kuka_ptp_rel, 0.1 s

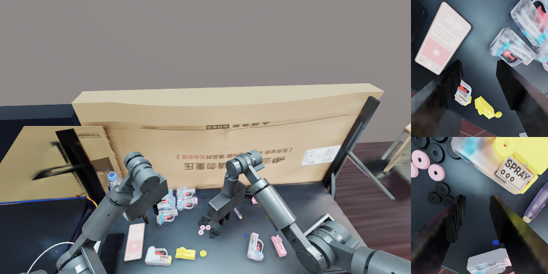R joints 139 -97 -105 -57 3 111 -9, 496 -80 39, -3 4 -100, 67 -74 -5, 29. L joints 51 100 -60 -87 -9 130 -99, 474 208 101, 0 0 -100, 74 -67 1, 40. Torso joints 34. Base. Camera 57 1 806, 80 0 -61, 0 -100 1

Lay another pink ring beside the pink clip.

R: PTP_REL {A1 0.86, A2 -2.20, A3 -0.39, A4 2.84, A5 -1.91, A6 -1.49, A7 -3.19}
R: GRIP(28.7)
L: GRIP(39.1)
